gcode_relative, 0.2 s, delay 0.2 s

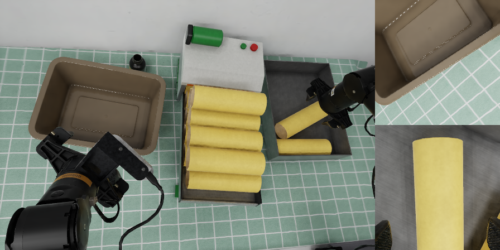R 405 -302 107, 11 -23 -97, -91 -42 0, 74. L 266 289 234, 53 -1 -85, -61 -70 -37, 99. Camera 156 206 733, 31 -19 -93, -7 -98 17

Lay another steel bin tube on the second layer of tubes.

T1 G91 G1 X-2.2 Y2.9 Z-15.9 A0.0 B0.0 C0.0 S74.4
T2 G91 G1 X0.0 Y0.0 Z0.0 A0.0 B0.0 C0.0 S99.8
